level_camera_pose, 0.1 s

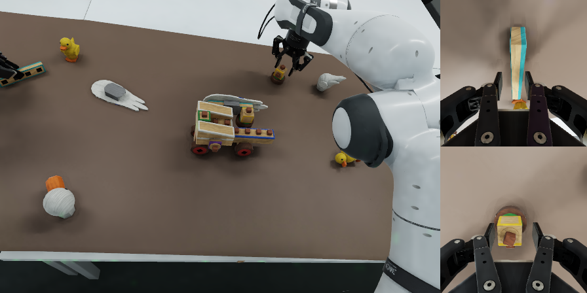R 334 659 754, 0 100 -1, 79 -1 -61, 53. L -483 677 621, 39 86 32, -64 1 77, 35. Camera 714, 14 84 53, 99 -16 0
R584665439500600499579499439053 L379669405539586532436501577035

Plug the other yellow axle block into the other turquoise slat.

R583667439500600500579500439053 L380672407539586533436500577034
